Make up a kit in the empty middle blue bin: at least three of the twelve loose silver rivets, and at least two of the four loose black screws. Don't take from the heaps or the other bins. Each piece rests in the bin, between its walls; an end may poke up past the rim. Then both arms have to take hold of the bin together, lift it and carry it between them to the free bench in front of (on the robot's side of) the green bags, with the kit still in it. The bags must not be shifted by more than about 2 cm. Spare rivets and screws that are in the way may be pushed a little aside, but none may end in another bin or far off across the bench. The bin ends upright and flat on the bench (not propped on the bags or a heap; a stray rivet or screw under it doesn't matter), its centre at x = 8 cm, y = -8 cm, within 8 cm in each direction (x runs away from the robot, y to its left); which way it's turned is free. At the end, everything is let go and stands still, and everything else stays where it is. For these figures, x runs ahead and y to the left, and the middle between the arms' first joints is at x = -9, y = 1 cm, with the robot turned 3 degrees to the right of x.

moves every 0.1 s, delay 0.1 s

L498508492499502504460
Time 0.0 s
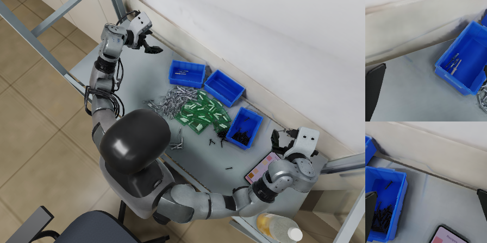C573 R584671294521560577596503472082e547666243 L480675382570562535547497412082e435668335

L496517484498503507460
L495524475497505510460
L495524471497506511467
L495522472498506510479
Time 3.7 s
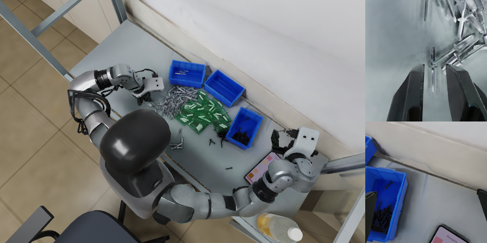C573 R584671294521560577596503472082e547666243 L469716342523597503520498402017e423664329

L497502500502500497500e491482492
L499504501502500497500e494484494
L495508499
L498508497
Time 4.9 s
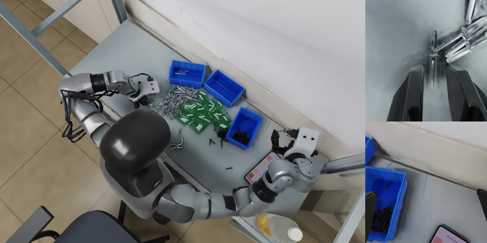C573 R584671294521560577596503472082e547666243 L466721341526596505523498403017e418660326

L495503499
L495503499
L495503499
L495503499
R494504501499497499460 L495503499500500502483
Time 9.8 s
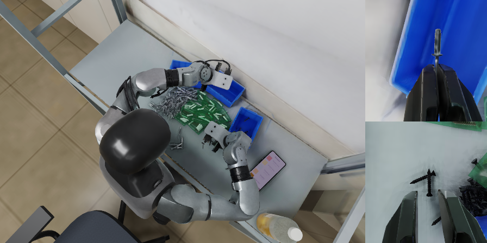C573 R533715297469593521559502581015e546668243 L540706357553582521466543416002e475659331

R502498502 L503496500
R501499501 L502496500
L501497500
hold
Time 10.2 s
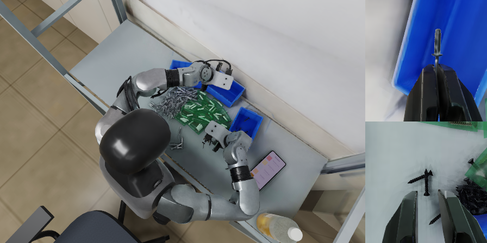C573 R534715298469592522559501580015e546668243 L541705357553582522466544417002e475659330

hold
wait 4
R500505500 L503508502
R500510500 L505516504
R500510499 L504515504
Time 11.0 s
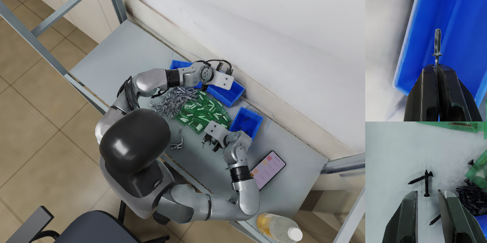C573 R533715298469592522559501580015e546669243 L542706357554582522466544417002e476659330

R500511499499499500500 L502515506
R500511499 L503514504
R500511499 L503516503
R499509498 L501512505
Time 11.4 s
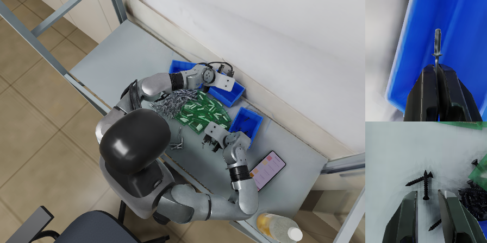C573 R534718298469592522559501581015e546670244 L544710358554581522466545417002e479663328

R499508499 L501511503
R499507499 L500511503
R499507499 L500512503
R499507499500499500500 L500512503
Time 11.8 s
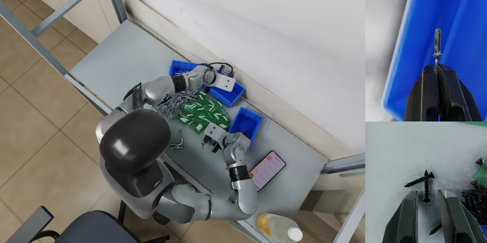C573 R534720298469593522559501581015e546671244 L545713359554581522467545417002e481665325

R499507499 L500511502
R499505499 L498507503
R499504499 L497505502
R499504498 L497505501
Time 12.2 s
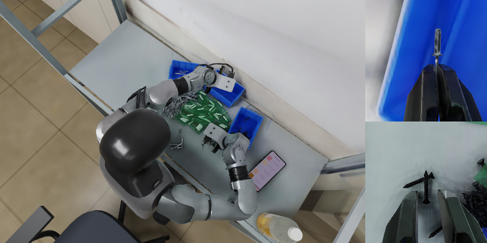C573 R534721298469592522558500581015e545671243 L545715359555581522467545417002e483667323

R499504498 L498505500
R499504498 L498505499
R499503498 L498505499
R499503498 L498504500
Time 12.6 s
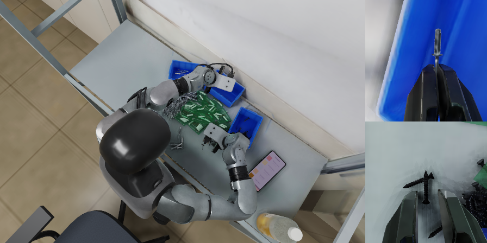C573 R534721298469592522558500581015e545671243 L545715360554581522467545417002e484668322

R499503498 L499502500
R499503498
R499503498
R499503498
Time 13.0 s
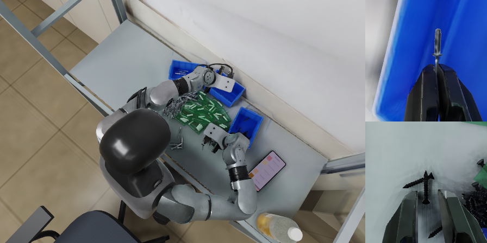C573 R534721298469592522558500581015e545671243 L545716359554581522466544417002e484668322

R499503498
R499503498
R499503498499500500484 L500500501500500500516
R499503498499500500484 L500500500500500500516
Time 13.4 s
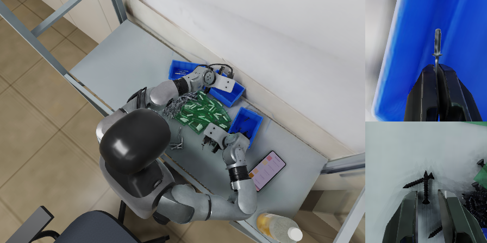C573 R533721298469592522558500582010e545671243 L545716359554582522466544417003e484668322

R500503499499501500495 L500500501500500500512
R500503499
R500503499
R500503499
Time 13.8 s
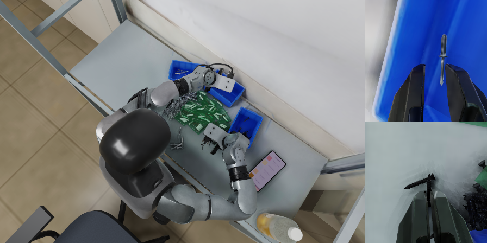C573 R533721298469592522558500582002e545671243 L545716360554581522466544417016e484668322

R500503499
R500503499 L498492498500501501500
R500503499 L496484497500502501500
R500495499500500499498 L490472492499509504500
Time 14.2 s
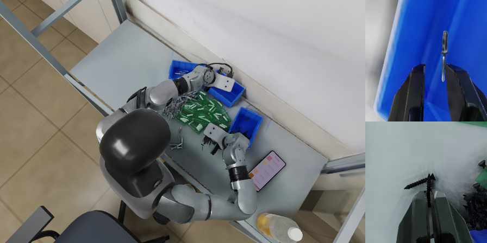C573 R533721298469592522558500582002e545671243 L544715361553582522466544417016e482666323

R500487499 L489467483498517506500
R500475502503501496498 L481471476497522508500
R500464507507501494498 L474478474498522508500
R500472507506501495498 L482488479499516505500
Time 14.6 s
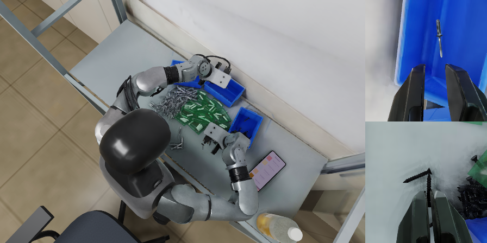C573 R534717298473593524559496581002e546669243 L537705358550586512449540424016e474658331

R504476513506500495498 L484494473498517505500
R509477519507501494498 L479496472498518506500
R508481517506501495498 L483494479499514504500
R513488520506502494498 L483497475499516504500
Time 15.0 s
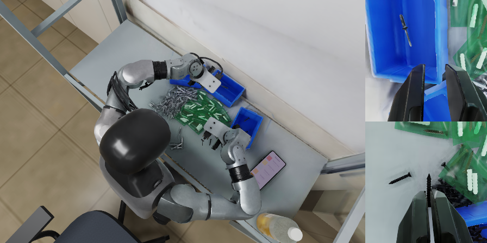C573 R536709302479593531559486580002e547666245 L528703351544590502433534434016e465653335

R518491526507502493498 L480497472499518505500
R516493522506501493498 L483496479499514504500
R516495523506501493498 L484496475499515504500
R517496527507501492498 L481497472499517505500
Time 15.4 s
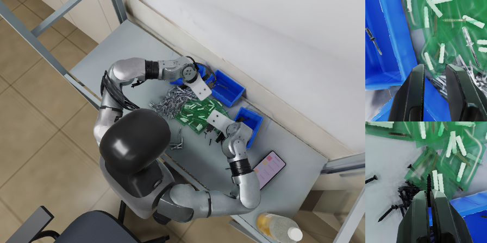C573 R540707310486592537559478577002e546666249 L521703343537593493420528446016e459651336

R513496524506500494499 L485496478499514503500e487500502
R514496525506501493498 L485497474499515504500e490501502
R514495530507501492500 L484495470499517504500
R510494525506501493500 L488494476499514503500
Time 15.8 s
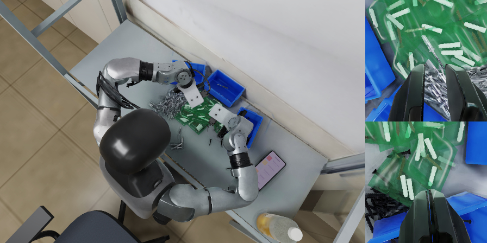C573 R544707318493590543558468575000e546667254 L513704335529595486411521460016e455650336

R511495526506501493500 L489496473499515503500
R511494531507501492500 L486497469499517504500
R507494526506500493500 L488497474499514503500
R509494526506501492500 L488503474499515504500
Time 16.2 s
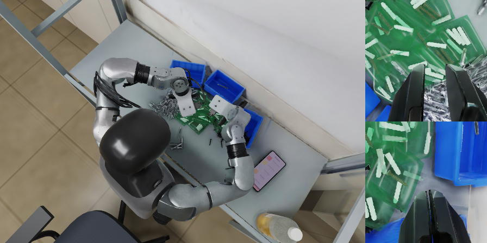C573 R547707328500587550556459572000e543668260 L507703326519596480404515477016e453649336

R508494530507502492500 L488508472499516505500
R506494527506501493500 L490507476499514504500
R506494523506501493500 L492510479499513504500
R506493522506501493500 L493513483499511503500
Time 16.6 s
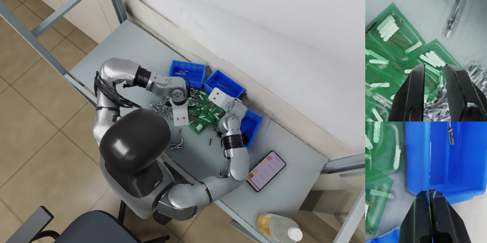C573 R549707336508583555555451568000e540668267 L503706318510597477401509493016e454649336

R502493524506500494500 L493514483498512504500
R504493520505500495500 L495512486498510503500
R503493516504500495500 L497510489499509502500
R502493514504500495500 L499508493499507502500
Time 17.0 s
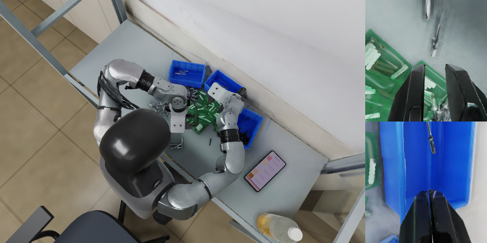C573 R550707343513580559553444564000e538669271 L500711313502597475400503506016e456651336

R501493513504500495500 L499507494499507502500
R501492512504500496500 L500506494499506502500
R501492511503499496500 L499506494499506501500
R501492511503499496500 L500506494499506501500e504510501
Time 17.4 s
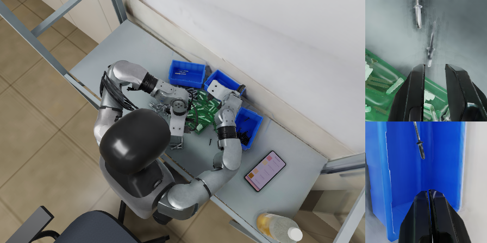C573 R551707346517577561551440562000e536669273 L499714311497597475401500514016e459653336

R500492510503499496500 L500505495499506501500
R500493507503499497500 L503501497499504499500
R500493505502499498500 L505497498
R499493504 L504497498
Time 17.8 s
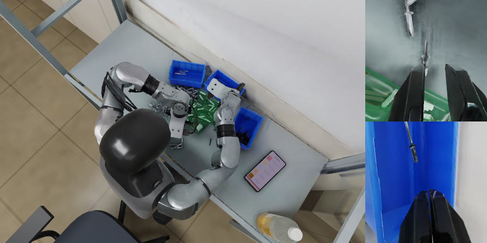C573 R551707348519575563550437560000e535669274 L498716310493596475402498520016e460655336

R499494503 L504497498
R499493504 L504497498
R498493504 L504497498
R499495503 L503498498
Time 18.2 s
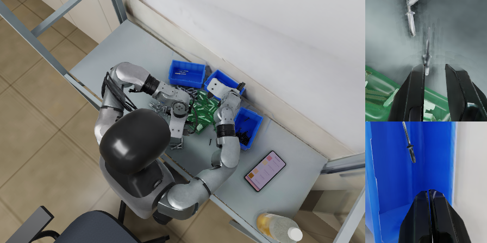C573 R551707349519575563549437560000e535669275 L498716310494596474402499520016e460655337

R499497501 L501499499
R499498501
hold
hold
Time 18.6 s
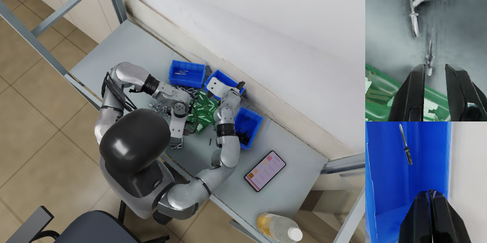C573 R551706349519575564549436560000e535668275 L499715310494596474402500520016e460655337

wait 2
R501499492498500503517 L501505501
R501498484495500507517 L503509502
R501496472492500513513 L504512502500501500500
R499498464490501518500 L503513502
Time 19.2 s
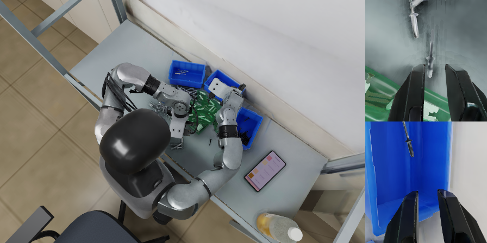C573 R552704346517577561550440562015e537667272 L499717310494596473402499520016e460656337

R499497460489501521500 L501513502501502500500
R497496462489501521500 L500512502
R496497474493500515500 L500508502
R496498478494500513500 L500504501
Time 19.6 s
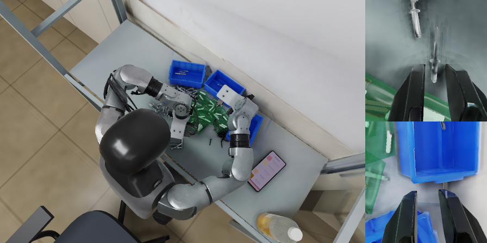C573 R553703333501587550562460567016e542665266 L500721310494596474402500522016e461659336

R496499479495500512500 L499502501
R499498478495501512500
R498498482495500511500
R498498486496500510500
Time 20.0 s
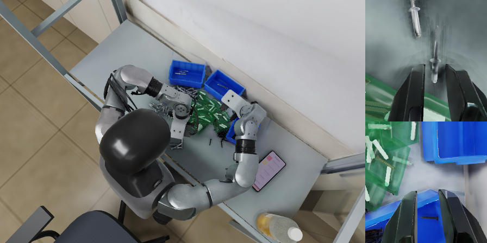C573 R553702325491589544566473570016e544663262 L500721310494596474402500522016e461659336

R499499488496501509500
R500497490497501508500
R499498491497501508500
R500497491498501508500
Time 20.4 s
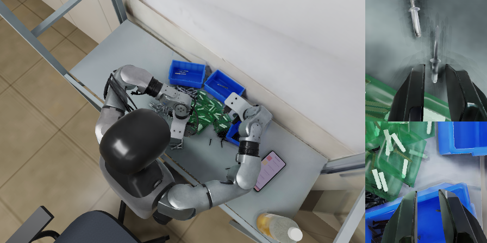C573 R553702321483591539568483571016e544663261 L500721310494596474402500522016e461659336

R500497491498500507500
R500497494498500506500e502492498
R499498497499500504500e501492499
R499501498
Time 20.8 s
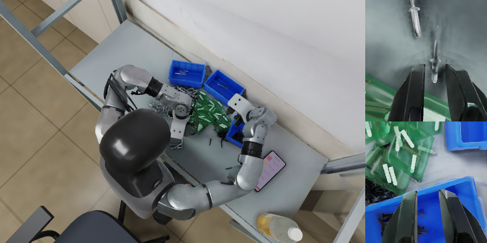C573 R553701319477590536569489572016e545661260 L500721310494596474402500522016e461659336

R499503498
hold
hold
hold
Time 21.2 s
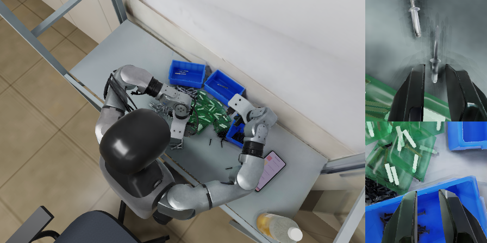C573 R553701318476590536569490572016e545660260 L500721310494596474402500522016e461659336

hold
hold
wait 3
R498501501499504500495
R495503501498508500495
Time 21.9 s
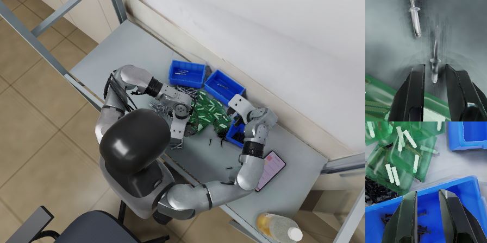C573 R553701318476590536570490571016e545660260 L500721310494596474402500522016e461659336

R491506501496515501500
R488508501494518501500
R487509501493520501500
R487508501493521501500
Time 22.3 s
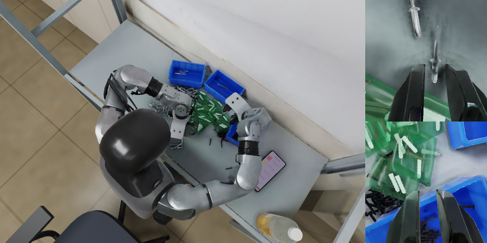C573 R550703319481592535581494559012e544661261 L500721310494596474402500522016e461659336

R488507500493521500500
R488507501494521500500
R489507501494521500500
R489507501494521500500
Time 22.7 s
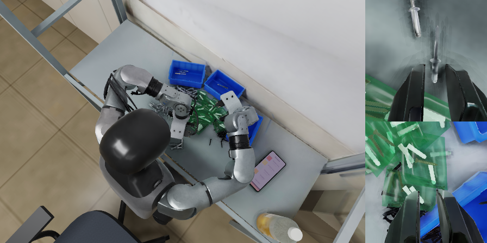C573 R545706319488594532592499538012e542662265 L500721310494596474402500522016e461659336

R490507500493521500500
R491506500493522499500
R492507500493522499500
R489508498493520501500
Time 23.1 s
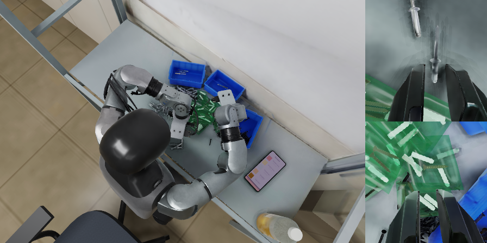C573 R542709320497596527599499514012e538664272 L500721310494596474402500522016e461659336

R487508497495513503500
R488508497495511503500
R492506499496510501500
R491506500496511501500
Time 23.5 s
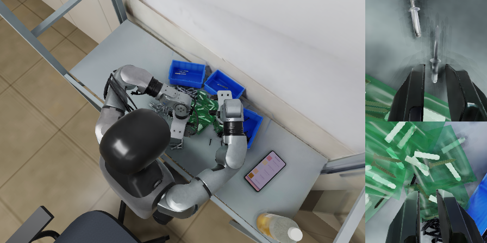C573 R539712320501598521600500496012e536661275 L500721310494596474402500522016e461659336

R494504500497508501500
R494504500496510501500
R496506500495512500500
R494505500496512501500
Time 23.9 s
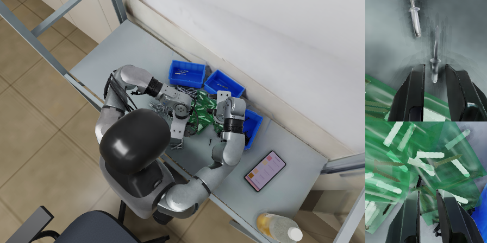C573 R537714320503599517599500483012e534661277 L500721310494596474402500522016e461659336

R497502500498507500500
R498500501
hold
hold
